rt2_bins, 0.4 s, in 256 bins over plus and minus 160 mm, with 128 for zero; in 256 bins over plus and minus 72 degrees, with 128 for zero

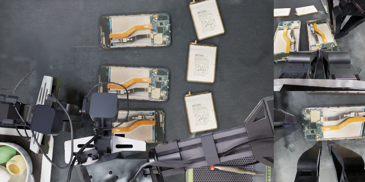R -115 50 38, 16 -3 -99, 0 -100 3, 9. L -69 98 37, -14 -86 -50, -99 17 -1, 0. Camera -26 -17 865, 2 2 -100, 0 -100 -2

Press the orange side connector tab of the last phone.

0 127 130 123 128 128 128 220 128 119 120 128 128 128 255
